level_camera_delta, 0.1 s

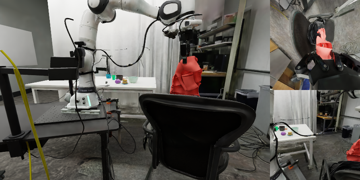R 292 10 733, 9 100 2, 53 -6 84, 56. Camera 330, 0 24 97, 100 0 0

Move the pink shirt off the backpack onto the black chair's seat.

R524483533504513493461
